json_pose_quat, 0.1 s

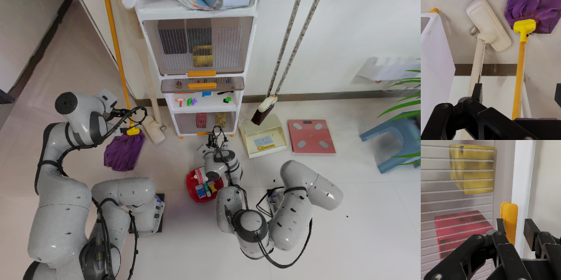R 400 13 73, 91 0 -42, -42 0 -91, 31. L 349 443 399, 50 0 -87, 0 100 0, 89. Camera -198 22 1136, 47 0 -88, -4 -100 -2
{"right": {"position": [0.400, 0.013, 0.073], "rotation": [0.379, -0.596, 0.597, -0.380], "gripper": 0.031}, "left": {"position": [0.349, 0.443, 0.399], "rotation": [0.256, 0.001, 0.967, 0.002], "gripper": 0.089}}

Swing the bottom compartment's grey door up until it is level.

{"right": {"position": [0.411, 0.012, 0.070], "rotation": [0.378, -0.596, 0.598, -0.379]}}
